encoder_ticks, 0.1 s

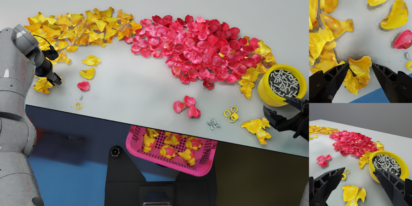R joints -111 -69 137 -113 -1 37 69, 359 -397 148, 75 33 -57, 38 -92 -4, 79. L joints 31 -53 -43 -34 26 38 -79, 505 432 25, -1 0 -100, -66 -75 1, 55. Camera 129 1 853, 32 1 -95, 1 -100 -1
790,1267,3606,765,2035,2465,2838,79,2401,1443,1560,1659,2340,2476,1153,55

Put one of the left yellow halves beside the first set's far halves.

790,1267,3606,765,2035,2465,2838,79,2394,1470,1569,1607,2348,2500,1116,15
